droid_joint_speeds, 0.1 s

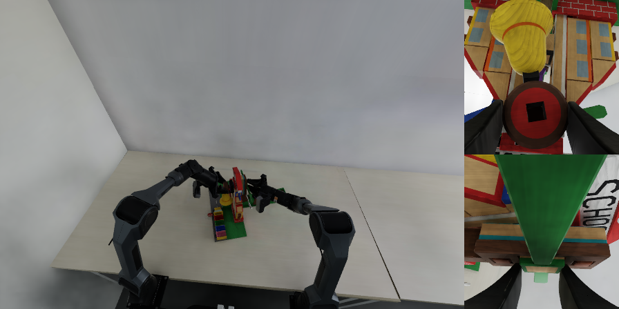R joints 8 115 -55 -66 -61 -48, 418 -62 179, 48 85 -19, 25 7 97, 30. L joints -18 109 -81 -46 50 -106, 387 52 183, 15 -69 -71, 96 27 -5, 51. Camera -93 -7 906, 69 4 -72, 10 -99 3

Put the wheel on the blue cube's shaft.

[0.01, 0.01, -0.01, -0.06, -0.05, 0.02, 0.81, -0.05, 0.03, -0.06, 0.02, 0.00, -0.06, 0.52]
